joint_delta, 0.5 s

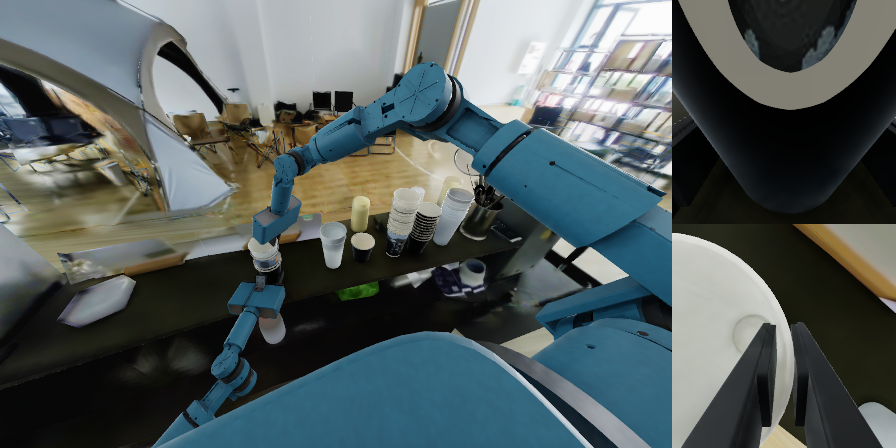R joints 15 100 117 52 -28 37 1, 596 -43 149, 28 20 -94, 52 -85 -3, 8. L joints -92 -99 144 -83 68 28 -66, 572 -7 24, 86 -49 -17, -49 -87 0, 67. Torso joints 419. Base. Head -23 40. Camera 54 -24 645, 70 -31 -64, -40 -92 1

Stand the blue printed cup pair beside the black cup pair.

R526499515484507546494497 L500500500500500500500496 B500500500 E500500
